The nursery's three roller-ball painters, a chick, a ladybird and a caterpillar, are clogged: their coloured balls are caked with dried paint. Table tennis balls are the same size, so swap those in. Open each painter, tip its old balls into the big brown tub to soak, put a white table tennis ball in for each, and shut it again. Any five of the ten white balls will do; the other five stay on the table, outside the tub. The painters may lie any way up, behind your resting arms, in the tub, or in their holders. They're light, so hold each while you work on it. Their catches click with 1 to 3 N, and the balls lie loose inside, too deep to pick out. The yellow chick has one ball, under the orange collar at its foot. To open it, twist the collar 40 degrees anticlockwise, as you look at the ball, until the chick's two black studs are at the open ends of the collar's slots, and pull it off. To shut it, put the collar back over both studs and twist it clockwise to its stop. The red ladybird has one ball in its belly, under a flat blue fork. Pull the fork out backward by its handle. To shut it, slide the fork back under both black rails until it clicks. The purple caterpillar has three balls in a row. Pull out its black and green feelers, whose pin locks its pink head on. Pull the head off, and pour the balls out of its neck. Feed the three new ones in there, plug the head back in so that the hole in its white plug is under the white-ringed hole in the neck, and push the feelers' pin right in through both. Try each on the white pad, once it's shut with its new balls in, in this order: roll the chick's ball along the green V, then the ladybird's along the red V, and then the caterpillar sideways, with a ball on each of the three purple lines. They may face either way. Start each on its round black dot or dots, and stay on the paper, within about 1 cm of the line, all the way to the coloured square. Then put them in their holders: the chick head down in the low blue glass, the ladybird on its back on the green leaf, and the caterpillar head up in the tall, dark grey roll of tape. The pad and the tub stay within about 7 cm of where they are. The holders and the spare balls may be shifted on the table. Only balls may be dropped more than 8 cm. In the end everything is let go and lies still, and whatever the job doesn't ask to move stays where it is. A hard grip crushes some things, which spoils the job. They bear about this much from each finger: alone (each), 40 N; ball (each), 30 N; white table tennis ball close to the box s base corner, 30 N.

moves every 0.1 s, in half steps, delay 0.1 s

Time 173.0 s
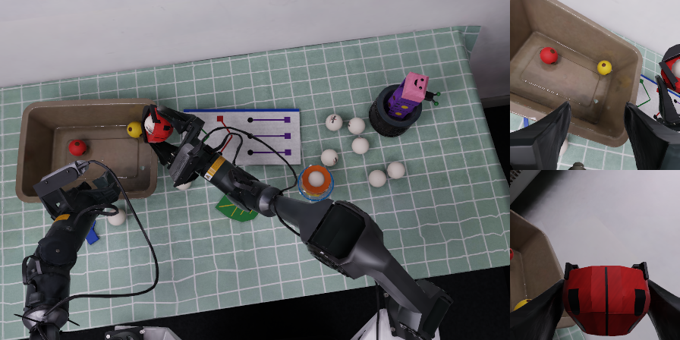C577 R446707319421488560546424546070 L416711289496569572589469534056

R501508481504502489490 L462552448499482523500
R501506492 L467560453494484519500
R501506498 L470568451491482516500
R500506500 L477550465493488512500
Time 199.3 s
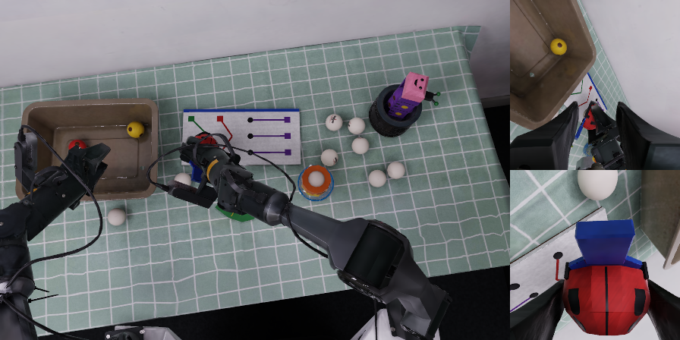C577 R468728313473577557414453522070 L423696300536561571536421550039

R538518519519492447490
R538516519519492447490
R538516519519492447490
R538516519520492445490
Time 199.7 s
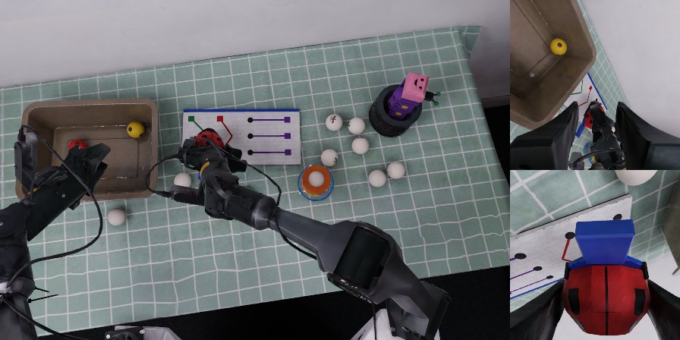C577 R470728314486576564405473512070 L423696300536561571536421550039

R534524518519492447490
R532530517516492448490
R531538514511496461490
R527542513506500474490
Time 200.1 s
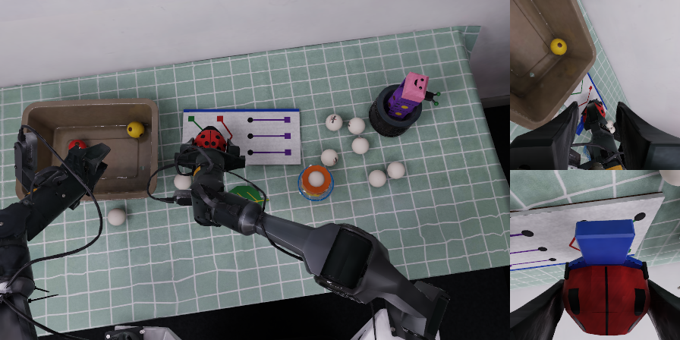C577 R471731315497571570400493502070 L423696300536561571536421550039

R526540510504504484490
R526536510503506488490
R525536508501504487490
R526538506501504487490
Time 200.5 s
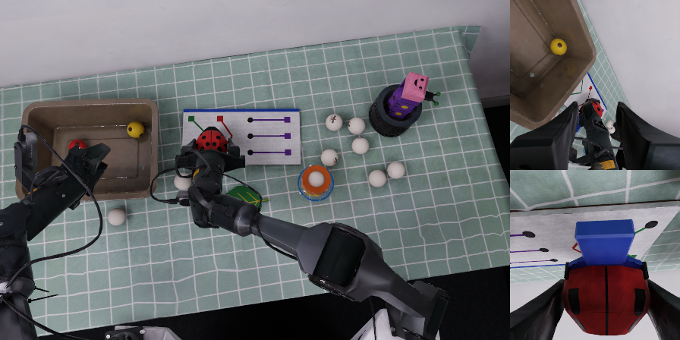C577 R471733316498570571400496502070 L423696300536561571536421550039

R526540506501504487490
R524542505500504489490
R522534504500504489490
R522528504500504489490
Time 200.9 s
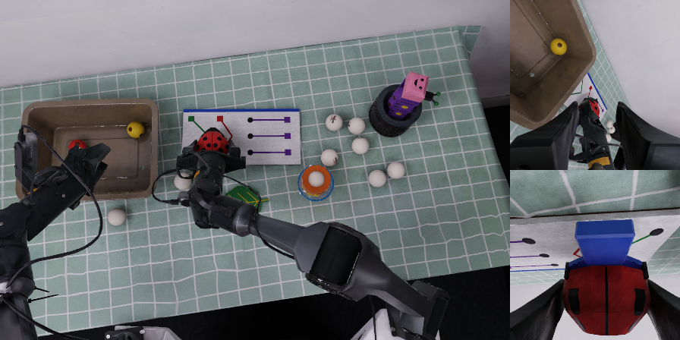C577 R472736316499570572400496502070 L423696300536561571536421550039

R524524505500504489490
R524522505500504489490
R524520505500504489490
R524520505500504489490
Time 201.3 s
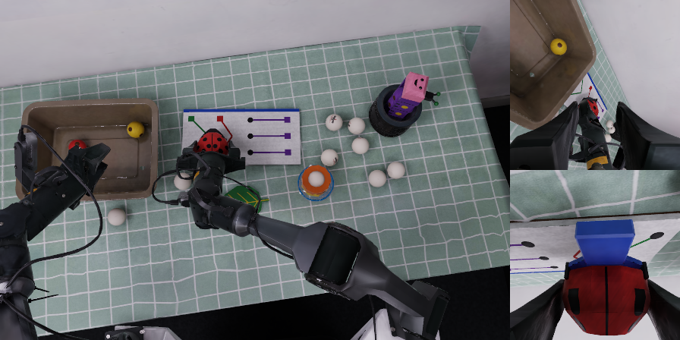C577 R472737316499570572400497502070 L423696300536561571536421550039

R520518504499502491490
R517512505499502493490
R514506503
R509500504
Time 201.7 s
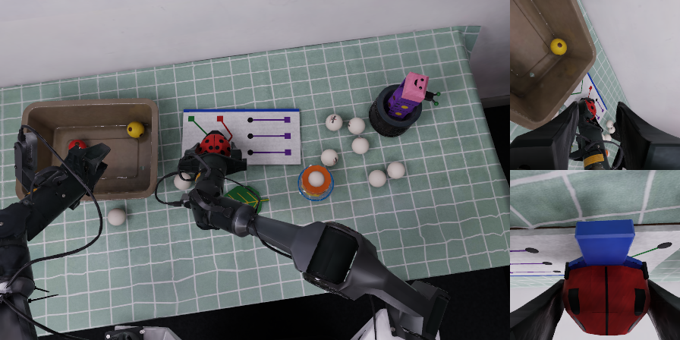C577 R473739316501570571400500502070 L423696300536561571536421550039

R507500503
R504498501
hold
hold
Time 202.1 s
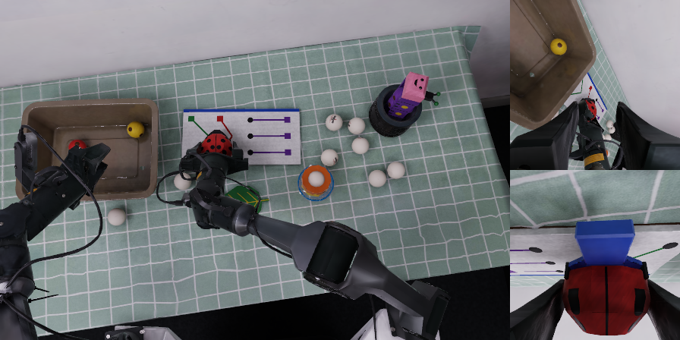C577 R474739316502570571400501503070 L423696300536561571536421550039

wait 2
R502514501
R503528503500502500490
R503532503
R499532504
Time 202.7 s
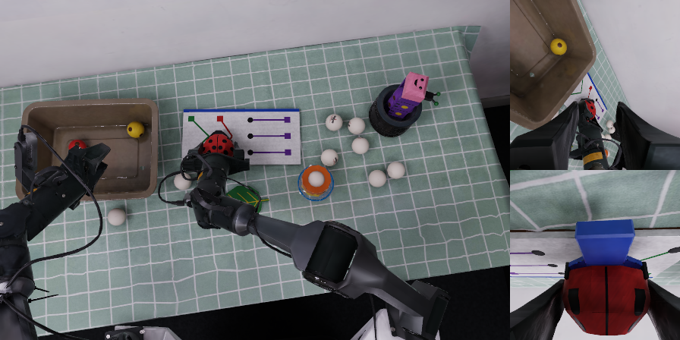C577 R475742316504570571400502504070 L423696300536561571536421550039

R495522502
R493516501
R495510502
R496508505
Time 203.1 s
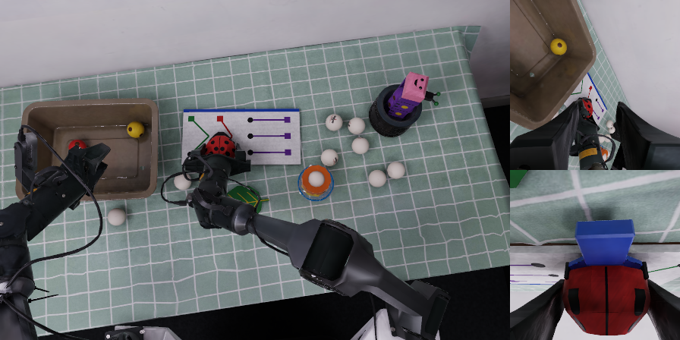C577 R475745317505570571400502504070 L423696300536561571536421550039

R501506513
R506506522
R511504526
R512504529
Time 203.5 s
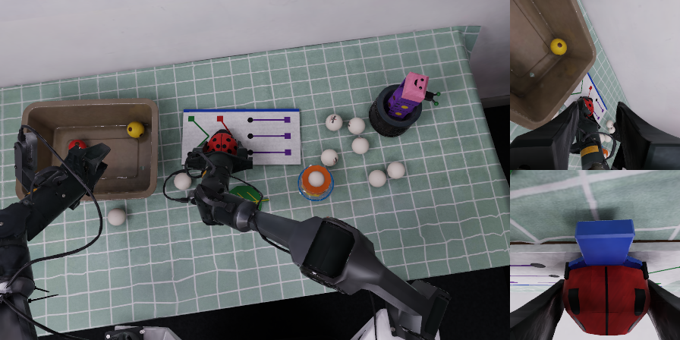C577 R477745319504570571400502505070 L423696300536561571536421550039

R513504527
R515504527
R515504527
R517504528
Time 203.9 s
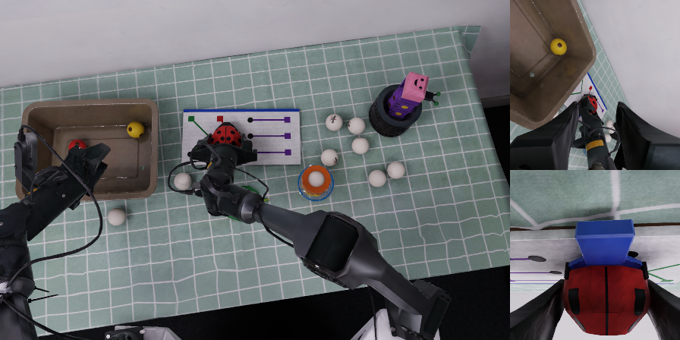C577 R479745324504570571400501505070 L423696300536561571536421550039

R515504523
R512504518
R506504513
R503504510
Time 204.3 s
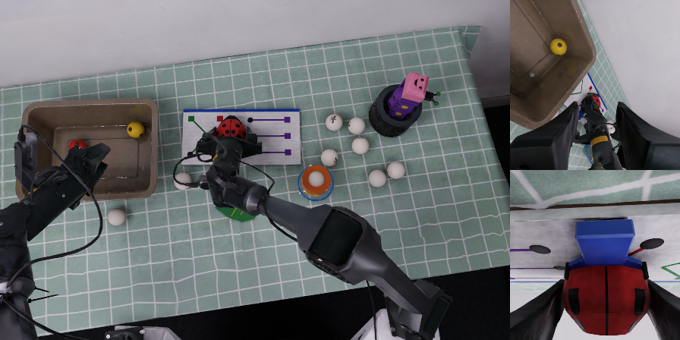C577 R482745327504570571400501505070 L423696300536561571536421550039

R499504508
R494504510
R486502518
R480502524
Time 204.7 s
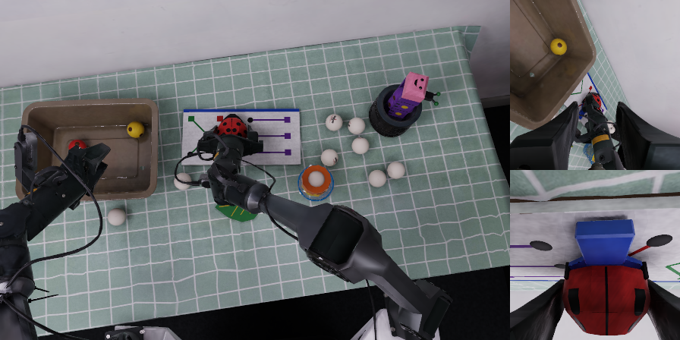C577 R482745329504570571400502504070 L423696300536561571536421550039

R476502527
R476502527
R478502528
R479502526
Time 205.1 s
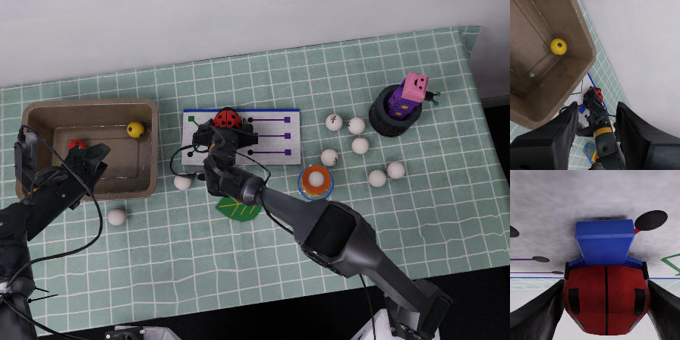C577 R478745333503570571400502503070 L423696300536561571536421550039

R479502526
R477502525
R481502520
R485502516
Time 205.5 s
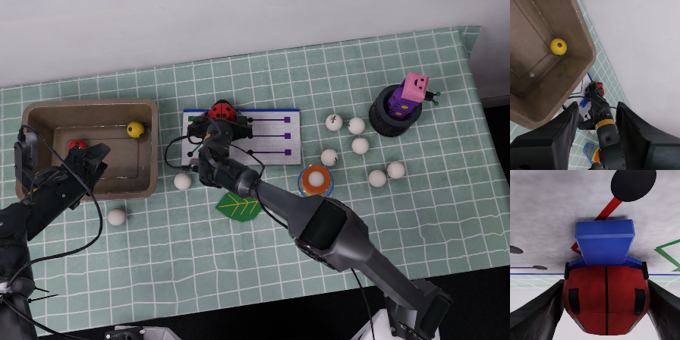C577 R476745338504570571400502503070 L423696300536561571536421550039

R489502511
R490502509
R491498505
R493492501
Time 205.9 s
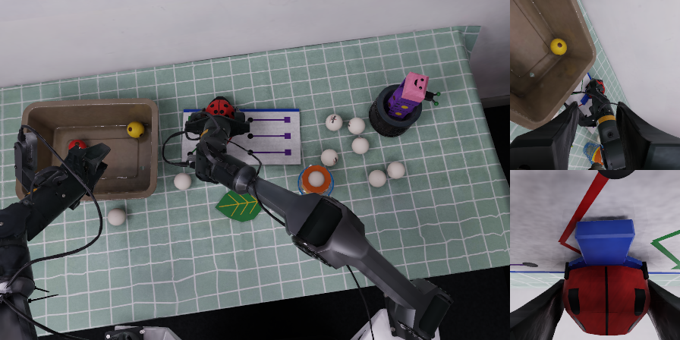C577 R475745339504570571400502503070 L423696300536561571536421550039

R494470498
R494448498
R493452497
R489458500501498507490
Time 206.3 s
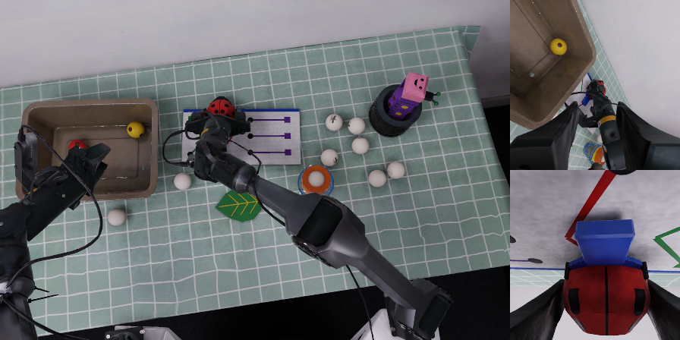C577 R476742339505571570400504504070 L423696300536561571536421550040

R488472502501498507490
R489482500501498507490
R489486500
R491486501
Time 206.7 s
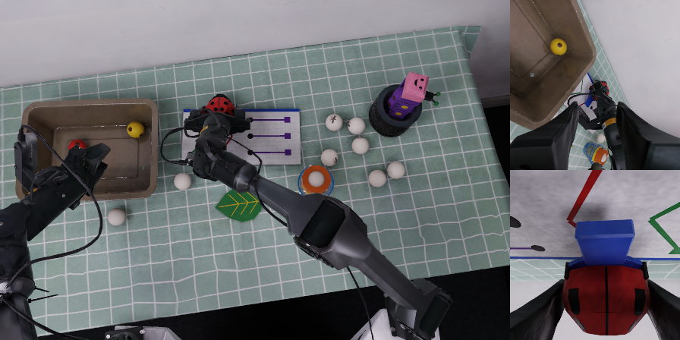C577 R475740339505571570400503503070 L423696300536561571536421550040

R491488501
R494492500
R494496500
R496498500
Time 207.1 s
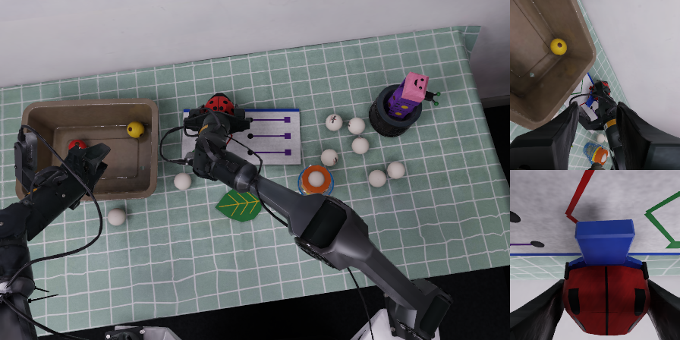C577 R475739339503571571400502503070 L423696300536561571535421550040

hold
hold
hold
hold
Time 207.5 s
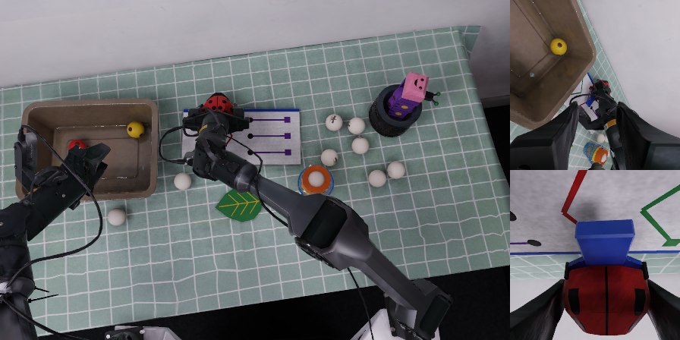C577 R474739339503571571400501503070 L423696300536561571535421550040

R500484500503498510490 L521492502501508496500
R500470500504496521490 L543484504503514493500
R500456494504494534490 L566472507506522490500
R501450492503494540490 L581464507508528486500
R500462494503494531490 L562470505507522488500
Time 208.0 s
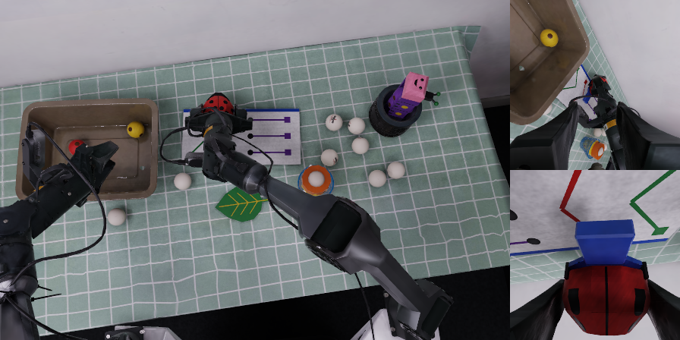C577 R475733337490570571401485501070 L431694301544557569535418545040

R501470486498496532490 L564470502507522488500
R506476474495494535490 L571466500509526488500
R504482478495496528490 L563470499508522490500
R506482474492496531490 L566468496509524488500
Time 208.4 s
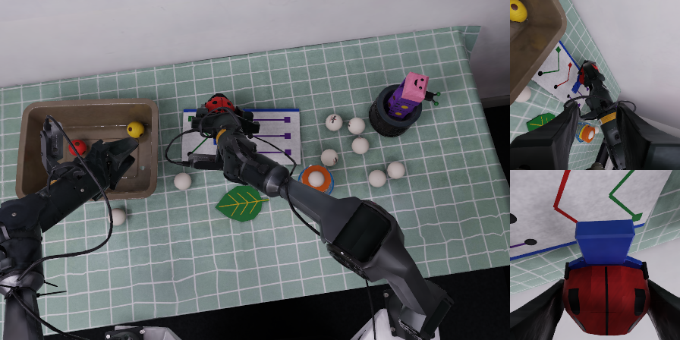C577 R476728333476568569406467500070 L441689301556551565534414538040

R508480469489498534490 L571464494509526488500
R506484474489498528490 L560468496508524490500
R505486472488500530490 L565468494506524490500
R507486466485500533490 L572466492507526488500
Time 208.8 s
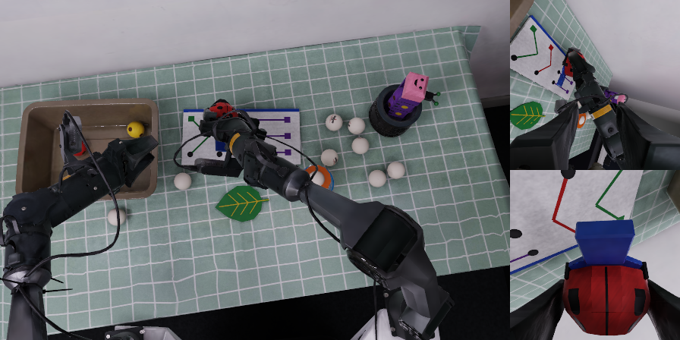C577 R477725329464567565412452501070 L451685300565546560533411532040

R506490470486500529490 L563470493506522490500
R506486470485502533490 L566480502506520490500
R506484468480504539490 L572492514506516491500
R508480464478506545490 L571504526507512494500
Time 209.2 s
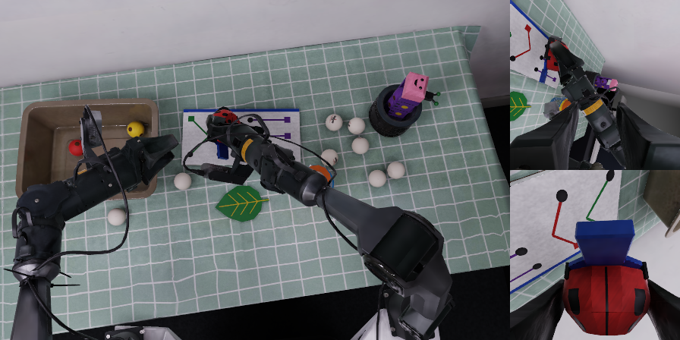C577 R479723323453565559422438507070 L462682300575540553530408527040

R505476465477508547490 L563512536505504498500
R503470471479510548490 L537510532
R501466475479510548490 L515504521
R500462483483510549490 L504496510
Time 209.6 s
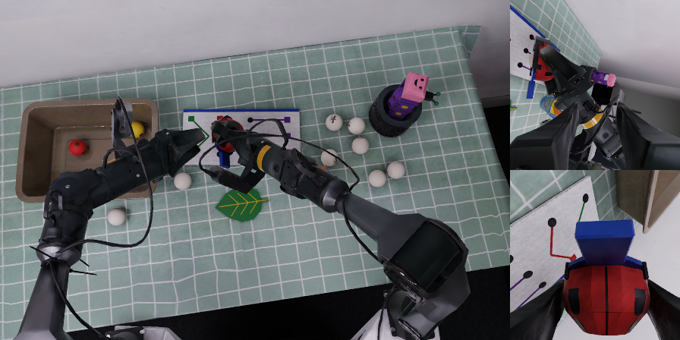C577 R481719317440559554441422520070 L470684304576539552530408526040

R500460489484512550490 L501494507
R499456497486512551490 L500496506
R497450503488514551490 L500498504
R496444511491514550490
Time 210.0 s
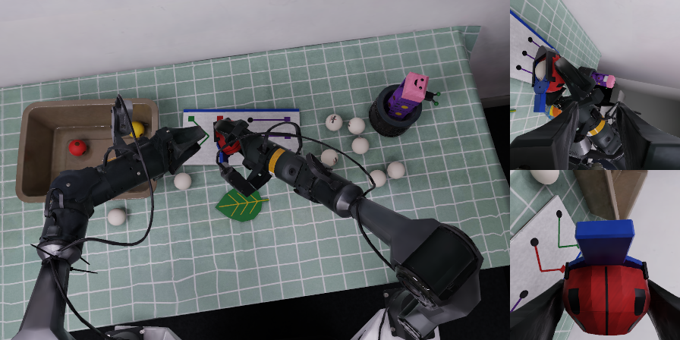C577 R481713316430547554464412529070 L470684305576538553530408524040

R496440516493514551490
R496436520496514552490
R497434525500514554490
R492436525503514551490
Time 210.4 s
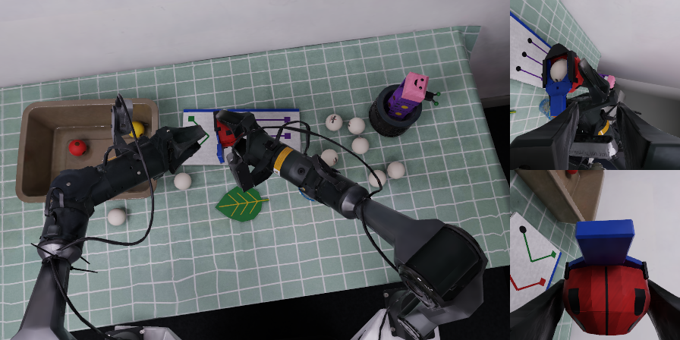C577 R481703318424528559491406533070 L470684305576538553530408524040

R491446522505512543490
R491460518504510534490
R493480512503506520490
R488482508504502517490
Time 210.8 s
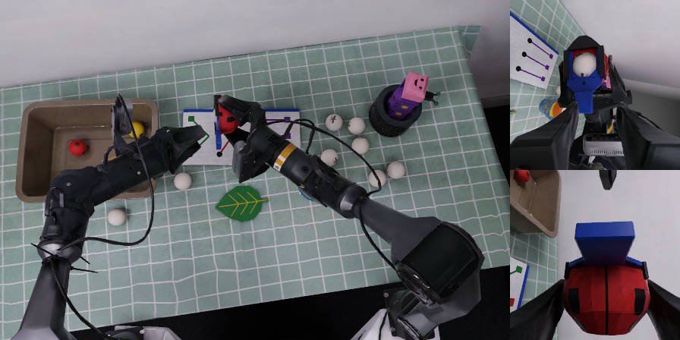C577 R481695322424511564512406531070 L470684305576538553530408524040

R487482506506502517490
R484480507506502517490
R484478507506502517490
R486476507507502516490
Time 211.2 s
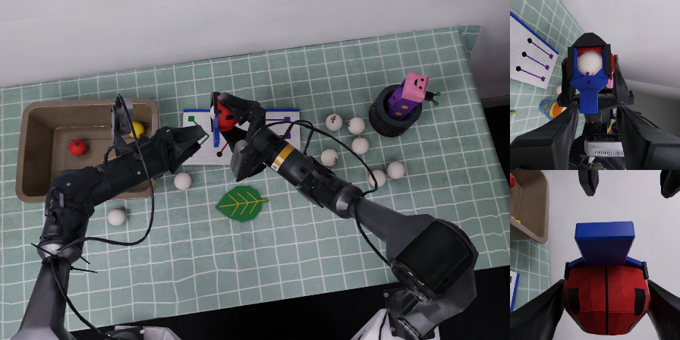C577 R480693322424505565520406529070 L470684305576538553530408524040

R486476507507502516490
R487478506507502516490
R489484506506500511490
R491490505503500508490
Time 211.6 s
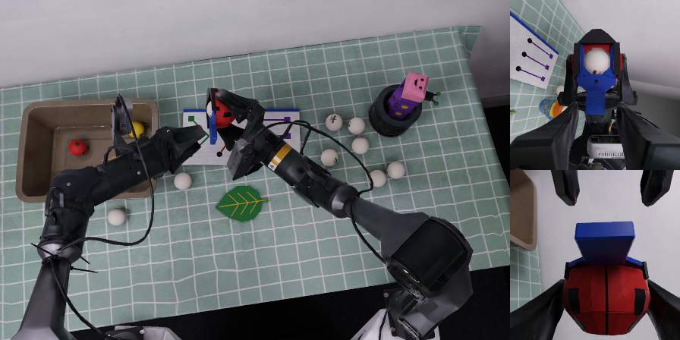C577 R479691322425498566526407527070 L470684305576538553530408524040

R494494504
R494496504
R494494504
R494496504
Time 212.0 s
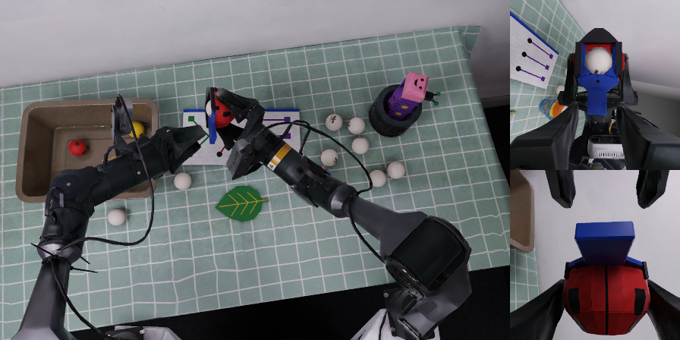C577 R478690323425498566526407527070 L470684305576538553530408524040

R495496502
R497498503
R497498501
hold
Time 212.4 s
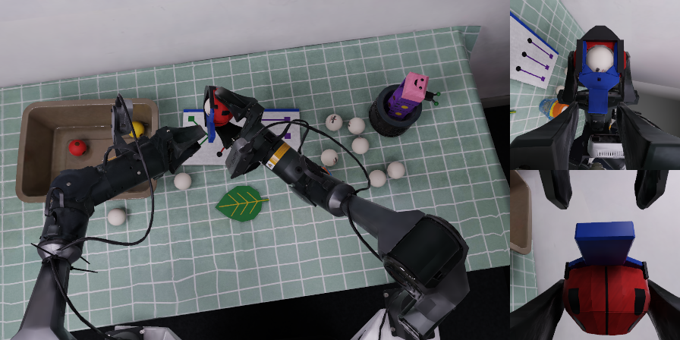C577 R478690323425496566528408526070 L470684305576538553530408524040

hold
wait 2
L509502504
L514504508502502501500
L516506509
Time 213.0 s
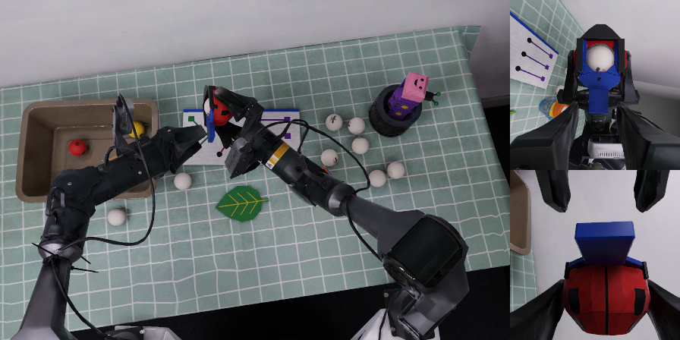C577 R478690323425496566528408526070 L471684305576538552530408524040

L510504506
L510504508
L510504508
L511504511
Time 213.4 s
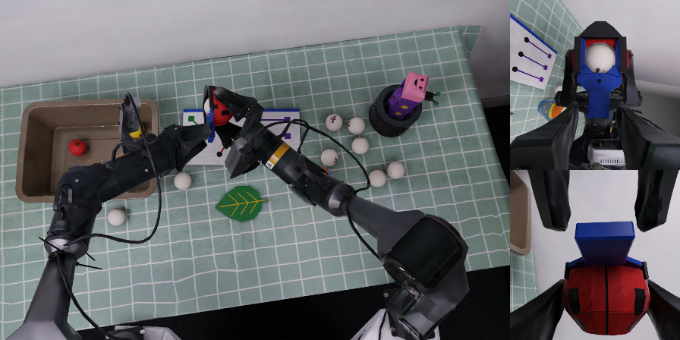C577 R478690323425496566528408526070 L473685306576538552531408523040

L513504511
L508504507
L503502503
hold
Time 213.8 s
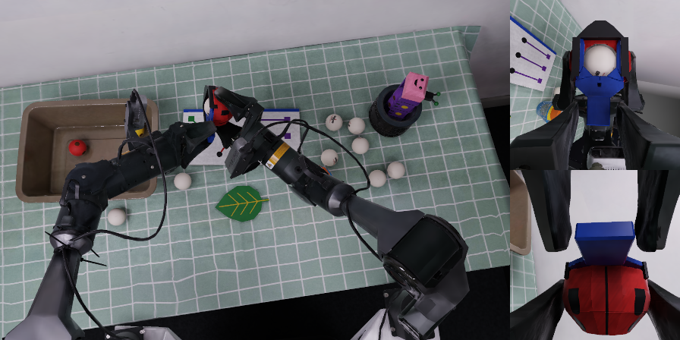C577 R478690323425496566528408526070 L475686308576538552531408523040

hold
hold
L500500500500500500490
L500500500500500500490
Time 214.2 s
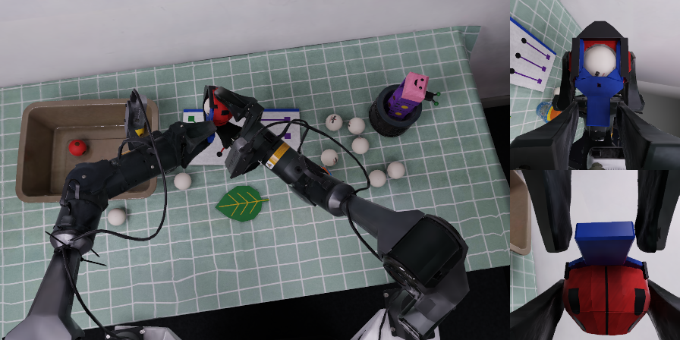C577 R478690323425496566528408526070 L475686308576538552531408523035

L500500500500500500481
L500500500500500500481
L500500500500500500484
L500500500500500500490
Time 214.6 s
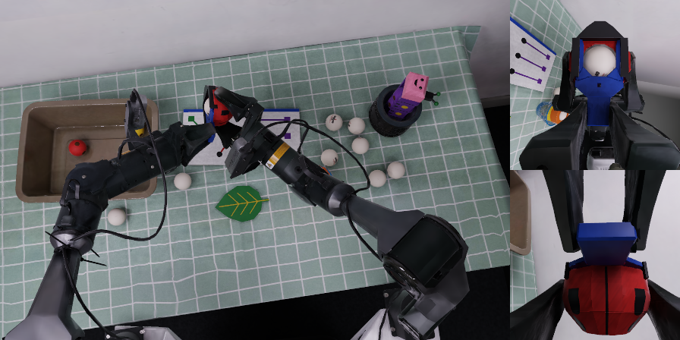C577 R478690323425496566528408526070 L475686308576538552531408523023

L500500500500500500490
L500500500500500500490
hold
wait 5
R500500500500500500517
